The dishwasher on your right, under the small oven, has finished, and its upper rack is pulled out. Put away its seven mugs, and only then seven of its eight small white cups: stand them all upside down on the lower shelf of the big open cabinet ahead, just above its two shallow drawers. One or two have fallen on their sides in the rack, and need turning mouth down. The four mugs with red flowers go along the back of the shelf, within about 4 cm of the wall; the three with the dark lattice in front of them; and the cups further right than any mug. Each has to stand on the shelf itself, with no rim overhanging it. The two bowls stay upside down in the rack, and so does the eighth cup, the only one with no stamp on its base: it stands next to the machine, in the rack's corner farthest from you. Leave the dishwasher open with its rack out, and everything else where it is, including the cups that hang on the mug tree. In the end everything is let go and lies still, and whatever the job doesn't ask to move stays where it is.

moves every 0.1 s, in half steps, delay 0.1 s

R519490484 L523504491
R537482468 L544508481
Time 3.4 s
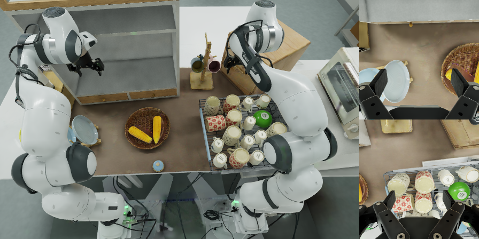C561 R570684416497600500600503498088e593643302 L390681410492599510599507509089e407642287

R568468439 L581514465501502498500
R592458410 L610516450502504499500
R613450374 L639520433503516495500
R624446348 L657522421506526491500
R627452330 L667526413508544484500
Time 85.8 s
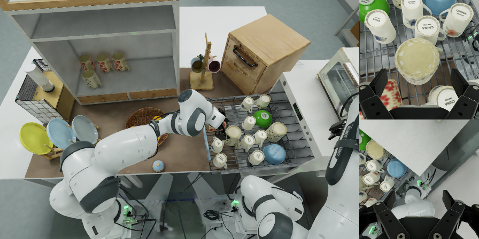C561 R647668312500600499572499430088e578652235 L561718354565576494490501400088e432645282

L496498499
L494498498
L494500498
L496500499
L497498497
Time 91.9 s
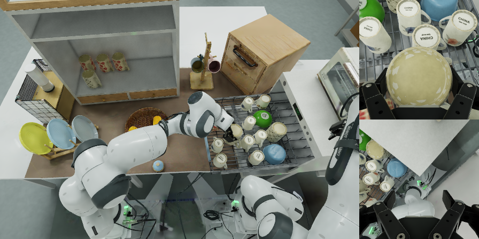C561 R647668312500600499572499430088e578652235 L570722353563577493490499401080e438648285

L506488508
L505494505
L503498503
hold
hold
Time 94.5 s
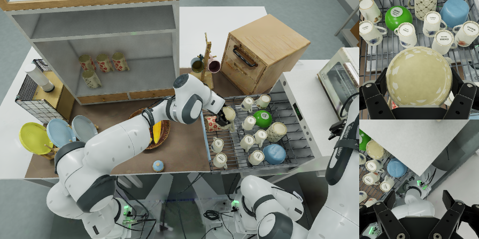C561 R647668312500600499572499430088e578652235 L554700367565576503502503400080e427643281

L294490546496452501490
L296494546498444501490
L298500545498440499490
L303506544498438499490
L304510546498436499490
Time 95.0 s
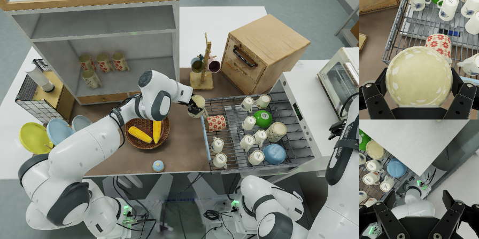C561 R647668312500600499572499430088e578652235 L519698382560577523535501406080e411640272

L306514549500436500490
L307516549500434500490
L311518550501434498490
L315520551502434501490
L317524554502436501490
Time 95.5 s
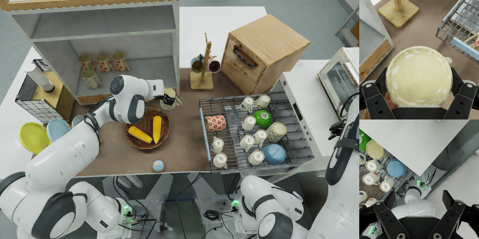C561 R647668312500600499572499430088e578652235 L482700396545577546572500430080e403640262

L318526556502436501490
L321528559502436501490
L323530561500434500490
L326534566500434500490
L328538575499434502490
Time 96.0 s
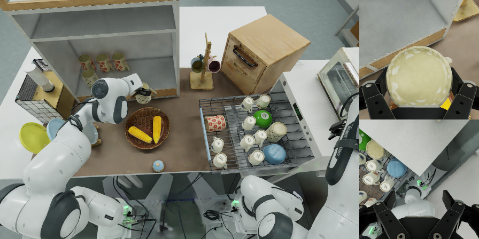C561 R647668312500600499572499430088e578652235 L446704409522577560594500467080e405640259

L330542582499438502490
L332544591499440502490
L339544603502448501490
L342544614502456501490
L358546626500466500490
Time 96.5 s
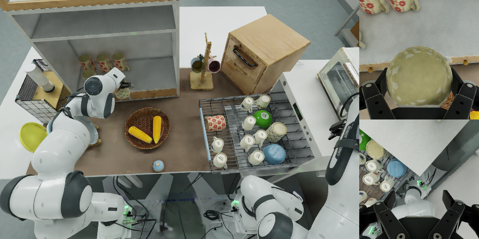C561 R647668312500600499572499430088e578652235 L413712423496577564600500506080e410640269

L371548638500474500490
L397544643500484500490
L417540644502490501490
L438536628
L452532614
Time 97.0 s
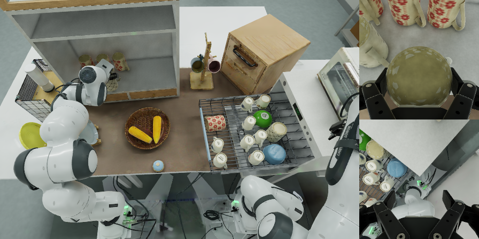C561 R647668312500600499572499430088e578652235 L391721444487577562598500521080e407644292

L465530586
L473530563
L479526540
L485522525
L488512515
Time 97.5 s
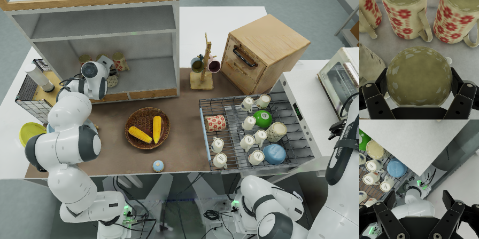C561 R647668312500600499572499430088e578652235 L387728456486577562597499522080e405649306

L489502510
L488498505
L488498505
L488498505
L491498504
L495498505
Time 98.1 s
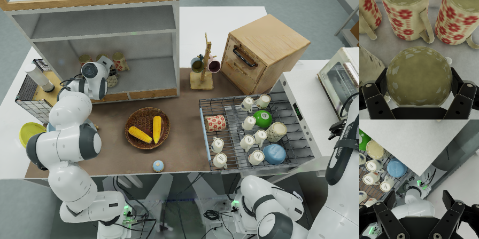C561 R647668312500600499572499430088e578652235 L385729458486577562597500522080e404650307

hold
L504500501
L506500502
L504500499
hold
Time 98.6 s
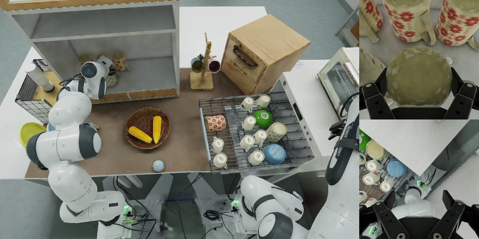C561 R647668312500600499572499430088e578652235 L385729458486577563598501521080e404650308

hold
hold
hold
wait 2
L502500499500500500514
L501500498500500500508
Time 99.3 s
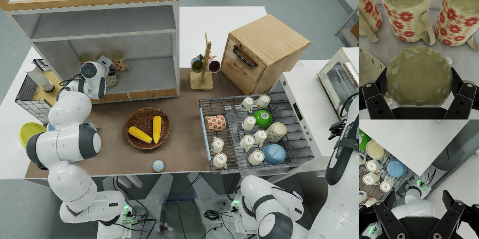C561 R647668312500600499572499430088e578652235 L385729458486577563598500521080e404650308

L501500498500500500508
L501502498498500499505
L500508494
L500510494
L500510494
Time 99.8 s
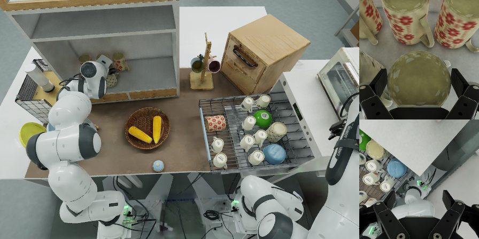C561 R647668312500600499572499430088e578652235 L385728459486576564598500521088e404650308

L500510494
L502510494
L502508494
L501506496
L503502488
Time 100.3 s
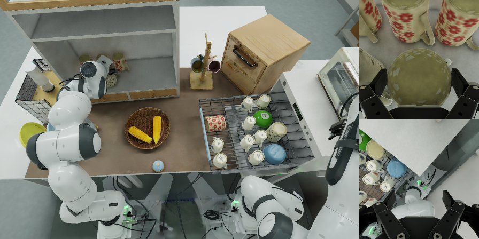C561 R647668312500600499572499430088e578652235 L385729458487577562598500521088e404650307

L503498480
L506494470
L508488463
L510482455
L512478447
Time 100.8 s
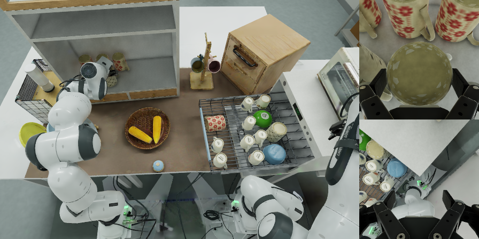C561 R647668312500600499572499430088e578652235 L385730456487578561598500521088e404649306

L514474431
L518470416
L527468397
L532464384
L550466389504500501500
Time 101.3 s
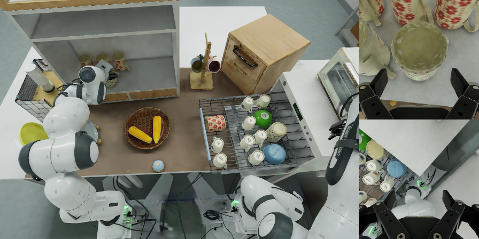C561 R647668312500600499572499430088e578652235 L388727445487578561598501520088e406645296

L562470396504502501500
L592474402503506505500
L616478404500512508500
L644478401494524517500
L661476397488534524500
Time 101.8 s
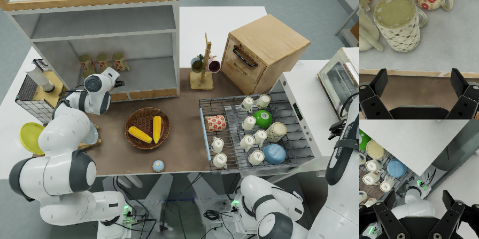C561 R647668312500600499572499430088e578652235 L403723430489579561599504513088e409641280

L669474397484546531500
L670472402482556537500
L667472407481564543500
L663474412480566544500
L664476419478566544500
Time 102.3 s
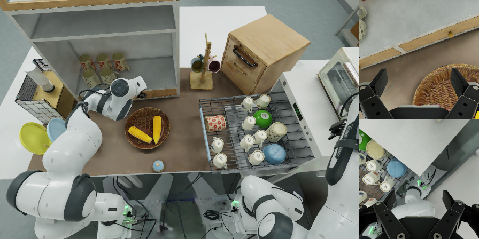C561 R647668312500600499572499430088e578652235 L438721412492584553595523478088e413640267

L664474427478568544500
L667472436478568544500
L670472443479568542500
L672476450479568542500
L676480457479568542500
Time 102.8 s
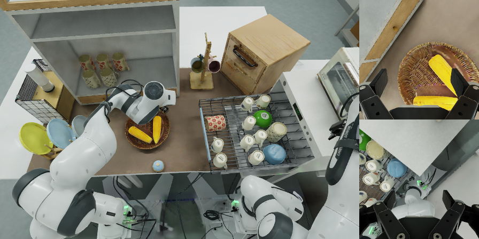C561 R647668312500600499572499430088e578652235 L471718394490590543566538435088e416640265

L679484462479562540500
L682486467482558537500
L686488470486544529500
L687490472490534524500
L690494475494520515500
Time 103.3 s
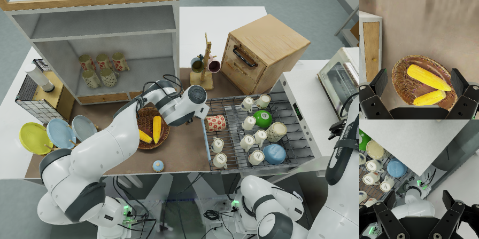C561 R647668312500600499572499430088e578652235 L505716379485592536526539412088e424642277

L694496476498510508500
L687504480
L682510483502494501500
L659518492502492499500
L640524501504490499500
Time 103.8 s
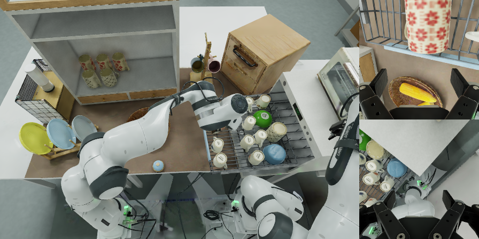C561 R647668312500600499572499430088e578652235 L537716368483592534514537408088e439651293

L601530516504490499500
L572532525505490497500
L542522530507490498500
L523506531509490498500
L514494526509490498500
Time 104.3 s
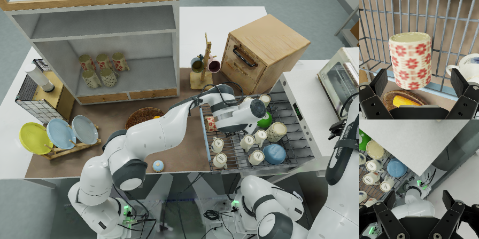C561 R647668312500600499572499430088e578652235 L552723366483593532515534407088e452661300

L509488521511492499500
L510490517510492501500
L509492515510492501500
L509496513508494500500
L508500510506496500500
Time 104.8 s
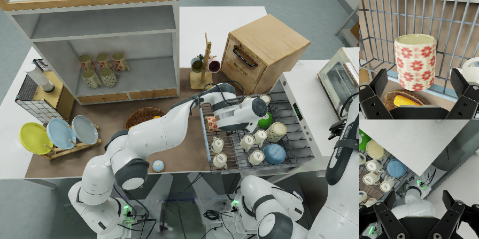C561 R647668312500600499572499430088e578652235 L553721368483593534517537409088e453662301

L502502507
L498502506
hold
hold
hold
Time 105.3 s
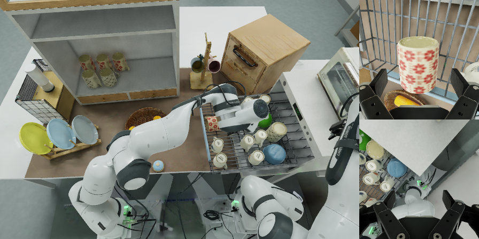C561 R647668312500600499572499430088e578652235 L554722369482592535519539410088e455663301

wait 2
L497508503
L494518507
L491530512
L489540518
L491546520
L490550522
L491550520
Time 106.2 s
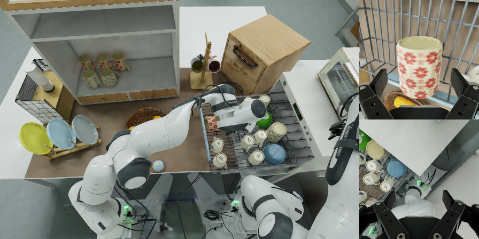C561 R647668312500600499572499430088e578652235 L552726371481592535519538410088e454664302

L491550520
L491546518
L492544516
L492540514
L493536513
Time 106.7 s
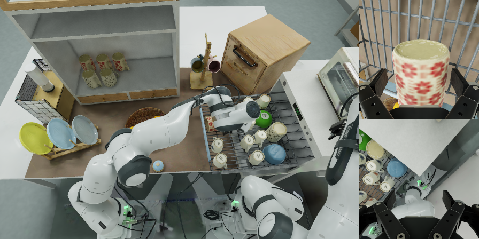C561 R647668312500600499572499430088e578652235 L551734375481592535518538409088e454664304

L496530509
L496524507
L497516505
L499512504
L499508502
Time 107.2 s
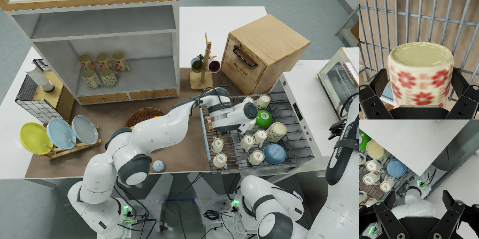C561 R647668312500600499572499430088e578652235 L550738376481592535518538409088e453665305

L499508502
L499508502
L499508502
L498506501
L496502501
L494498498
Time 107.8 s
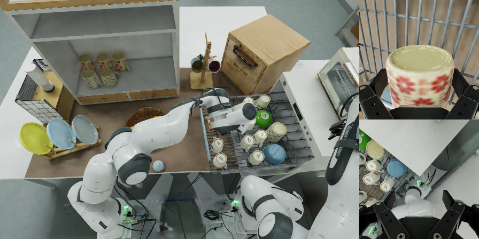C561 R647668312500600499572499430088e578652235 L550739377482592535519538409088e453665305

L495494497
L495494497
L497494495
hold
hold
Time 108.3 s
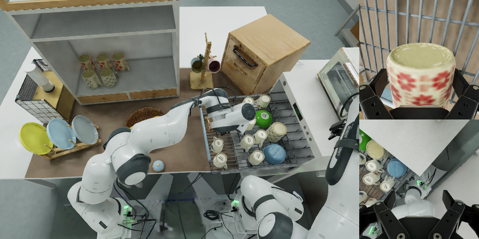C561 R647668312500600499572499430088e578652235 L550738376482592536518539410088e452664304

hold
hold
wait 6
L504502501498500499460
L504502501498500499460
L504502501498500499460
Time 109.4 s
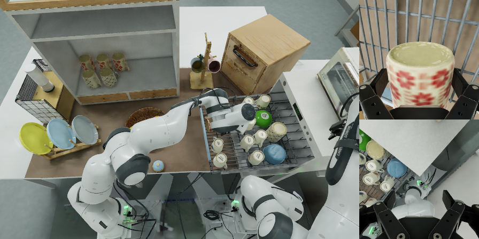C561 R647668312500600499572499430088e578652235 L549738376482592536518539410084e452663304

L502502501498500499460
L502502501498500499460
L502502501498500499460
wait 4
L502492501
L502484501
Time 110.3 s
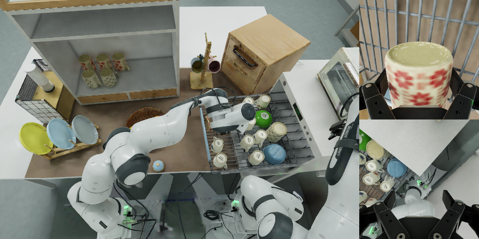C561 R647668312500600499572499430088e578652235 L549738376482592535519538410081e452663304

L502470501
L502456501
L500440500
L497428497
L495440495
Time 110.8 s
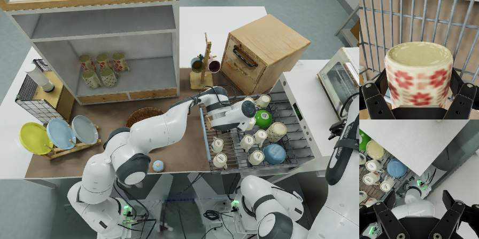C561 R647668312500600499572499430088e578652235 L551735377484592535520538410081e452664305

L493456494
L492470492500502506490
L492476492500502506490
L492478492500502506490
L494478492500502506490
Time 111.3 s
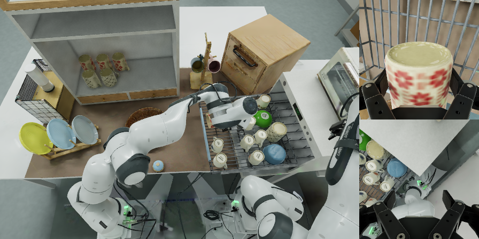C561 R647668312500600499572499430088e578652235 L551731377484592535521537410081e452664304

L496480493
L497486497
L496492501
L495498505
L495500505
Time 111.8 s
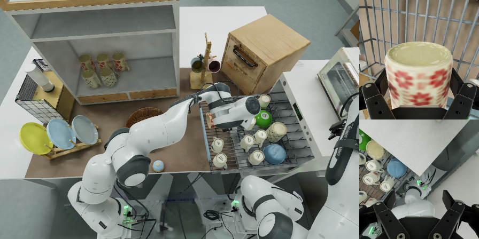C561 R647668312500600499572499430088e578652235 L550729376482592534519538409081e453664304

L497500503
hold
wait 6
L488482507
L478466513
L461452523
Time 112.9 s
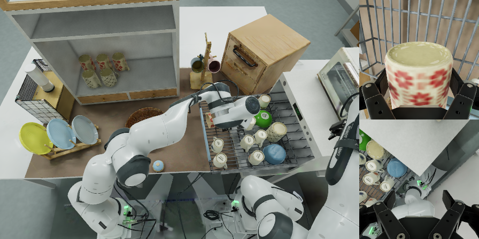C561 R647668312500600499572499430088e578652235 L550728377482592535519538410081e452663304

L444444531501500498490
L421436543503496495490
L400434552508494494490
L373432566516488488490
L359432575526482480490
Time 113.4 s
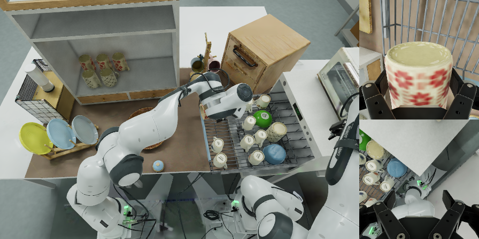C561 R647668312500600499572499430088e578652235 L539716386483591537523540411081e446658302

L343438581536474472490
L330446580546466466490
L323464576551458462490
L323480570554454458490
L325500568557454457490
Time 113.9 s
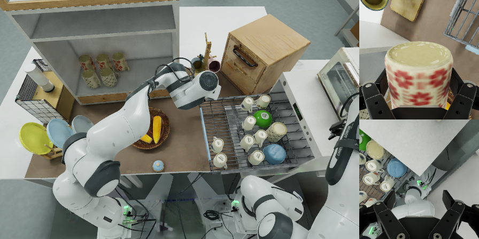C561 R647668312500600499572499430088e578652235 L512702406491583555547552429081e429646291

L334516566557454457490
L355532557552460460490
L378540549547466463490
L402544543540472465490
L419542541536476466490
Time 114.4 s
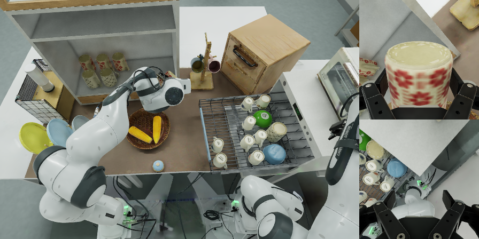C561 R647668312500600499572499430088e578652235 L482702424488562578575557467081e419642282

L431540542533478467490
L438540546533478467490
L442546555533480467490
L447552563532480465490
L443556576532478463490
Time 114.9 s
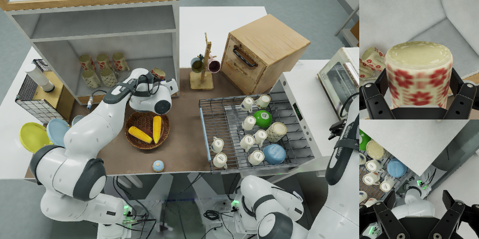C561 R647668312500600499572499430088e578652235 L464707434482544588587548494081e418642285

L440556588536476464490
L435552613542470459490
L433552631546468456490
L431552654546470456490
L430554668544472460490
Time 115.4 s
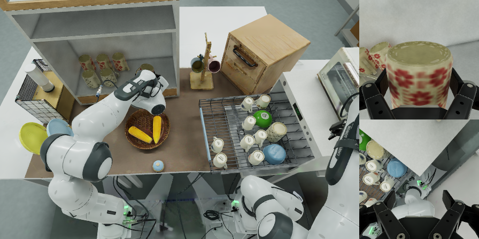C561 R647668312500600499572499430088e578652235 L447713451469525592593527524081e418647299

L431554676536478464490
L432554683530484471490
L439550670520492478490
L443548657515496483490
L457548627509502488490
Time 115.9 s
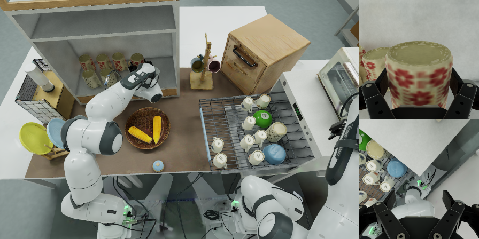C561 R647668312500600499572499430088e578652235 L430719479457512590590506542081e419661321

L469550604504506491490
L483554574502508492490
L490556553500510492490
L499554535500510494490
L504552524500510494490
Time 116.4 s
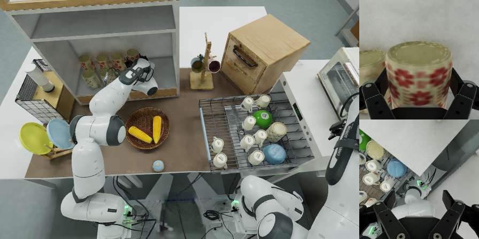C561 R647668312500600499572499430088e578652235 L421724494455510589589503545081e417674333

L509542515500508492490
L513534512500508492490
L514528508500508492490
L514524508500508492490
L515526506500508494490
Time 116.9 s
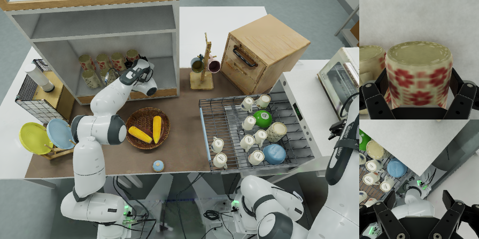C561 R647668312500600499571499430088e578652235 L420727495455509589589503545081e417676335

L515528506500508494490
L511526505498508493490
L507518504499506496490
L501508502
hold
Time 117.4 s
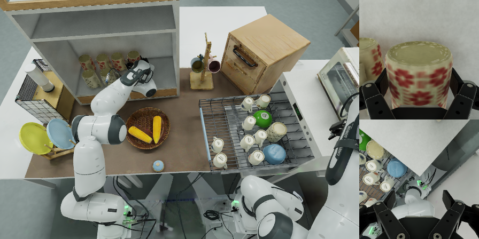C561 R647668312500600499571499430088e578652235 L422730496459511590591501541081e417677335

hold
L502496501
hold
hold
hold
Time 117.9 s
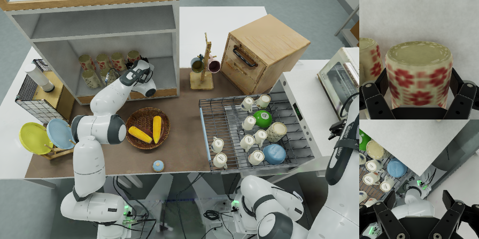C561 R647668312500600499571499430088e578652235 L422730496459511591591500541081e416677335

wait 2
L499502498498500499514
L501502498498500499508
L501502498498500499508
L501500498500498500505
L499506496
